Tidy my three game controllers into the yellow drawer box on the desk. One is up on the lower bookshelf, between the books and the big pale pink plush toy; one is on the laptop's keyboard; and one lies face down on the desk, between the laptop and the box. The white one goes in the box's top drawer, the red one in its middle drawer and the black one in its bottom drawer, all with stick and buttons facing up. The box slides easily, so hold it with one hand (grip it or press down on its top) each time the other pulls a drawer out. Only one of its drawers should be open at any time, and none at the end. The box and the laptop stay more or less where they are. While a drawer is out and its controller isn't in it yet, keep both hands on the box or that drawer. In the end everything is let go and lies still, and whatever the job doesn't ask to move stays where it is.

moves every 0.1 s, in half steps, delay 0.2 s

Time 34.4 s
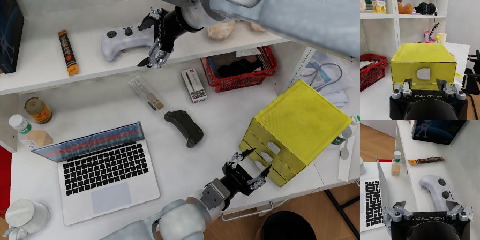C562 R477634366436574521500473596092e593558294 L560683318572532562566498425056e425670230

hold
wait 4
R488504520
R477510542500498500500
R468514557
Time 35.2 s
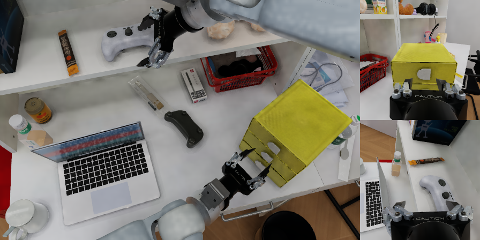C562 R476633367436574521500473596092e592559294 L560683318572532562566499425056e424669231

R469514565500498500500e450556537
R474510556e461554533
R475520542
R477530534
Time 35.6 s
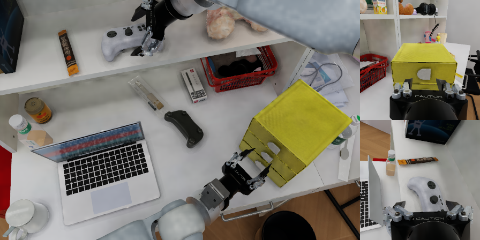C562 R471636378436575520498473596092e583566299 L560683318572532562566499425056e424669231

R484542521
R489540512
R495522505e502530513
R498510500500498500460e506522509
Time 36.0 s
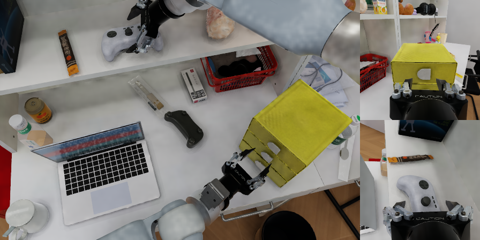C562 R467642384436574520498473596092e578574303 L560683318572532562566499425056e424669231

R496498497500498502460
R498500498500498500460
R498500498500500500460
R498500500500500500460
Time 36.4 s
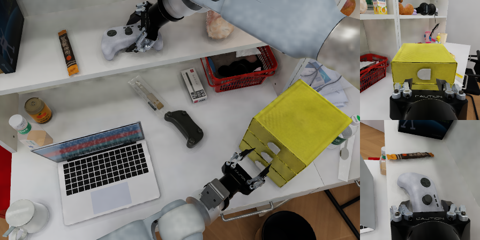C562 R467644384436574519497473596073e578577304 L560683318572532562566499425056e424669231

R498500498500500500460
R500490488
R502478478
R502468470
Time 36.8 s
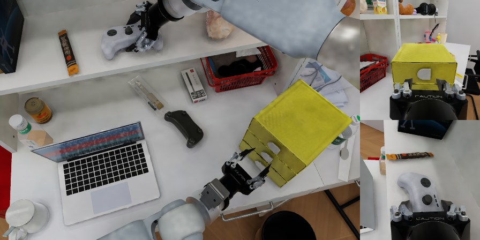C562 R467644384436574520498472596073e579576304 L560683318572532562566499425056e424669231

R502462472
R500476482e519496498
R498488491e510506502
R495496495
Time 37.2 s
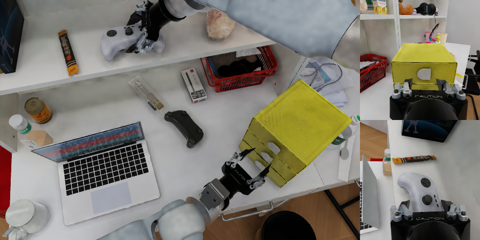C562 R468640380436574520498472596073e582573303 L560683318572532562566499425056e424669231

R497498495
R497498495
R496498497
R496498497
R498496498
R508496469
R520496443
R515494446
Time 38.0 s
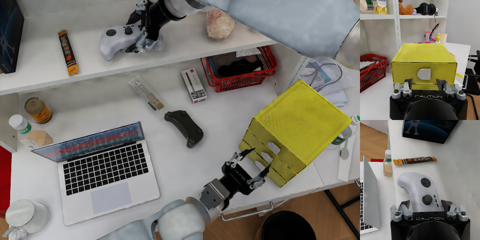C562 R469639379436574520498472596073e584573303 L560683318572532562566499425056e424669231

R516494442
R522496433
R527492426
R515494444
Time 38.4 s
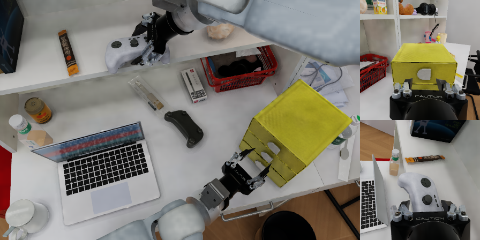C562 R473640369436574520499473596073e594570300 L560683318572532562566499425056e424669231

R522494449498502498490
R537494446498506498490
R545492440500506498490
R529496455
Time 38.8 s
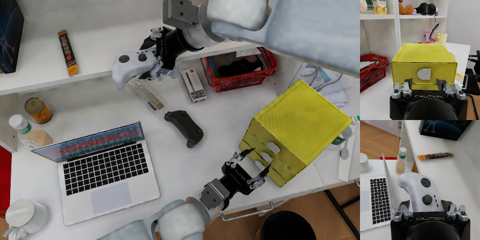C562 R479640358437575521500473596073e603567297 L560683318572532562566499425056e424669231

R536496462498506498490e527466467
R553494468499512496490e533456458
R569492469502516492490
R546496475499510496490
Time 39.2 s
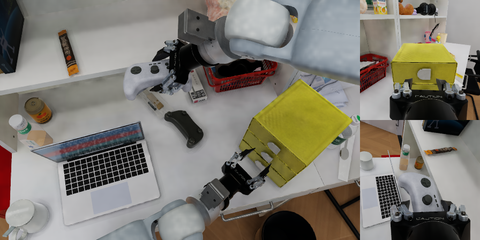C562 R487639350440576524505474596073e612563292 L560683318572532562566499425056e424669231

R544498476499510496490
R560498477499516494490e524460452
R569494473499516494490e526452440
R548494483501510494490
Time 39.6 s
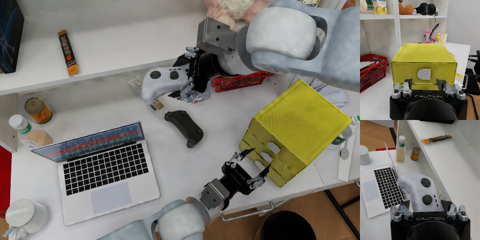C562 R499639346446579529515475596073e619559285 L560683318572532562566499425056e424669231

R548500483499512496490
R561500480499516496490e522472453
R570498477499518494490e524466442
R548496485501512494490
